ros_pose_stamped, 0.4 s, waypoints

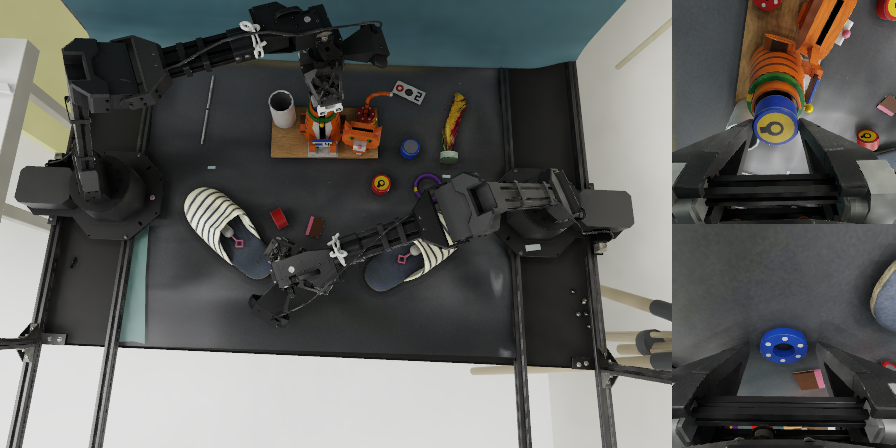R -134 32 13, 23 -13 -96, 50 87 0, 62. L 182 17 168, 0 1 -100, -96 -29 0, 41. Camera -269 -23 943, 23 0 -97, 4 -100 1
right_pose: {position: {x: -0.1337, y: 0.0318, z: 0.0128}, orientation: {x: 0.256, y: 0.957, z: -0.035, w: 0.129}}
right_gripper: {position: 0.0616}
left_pose: {position: {x: 0.1819, y: 0.0173, z: 0.1678}, orientation: {x: -0.804, y: 0.594, z: 0.003, w: 0.002}}
left_gripper: {position: 0.0411}

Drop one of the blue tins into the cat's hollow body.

right_pose: {position: {x: -0.1336, y: 0.0318, z: 0.0133}, orientation: {x: 0.261, y: 0.956, z: -0.034, w: 0.129}}
right_gripper: {position: 0.0626}
left_pose: {position: {x: 0.1816, y: 0.0173, z: 0.1559}, orientation: {x: -0.802, y: 0.597, z: 0.002, w: 0.002}}
left_gripper: {position: 0.0287}
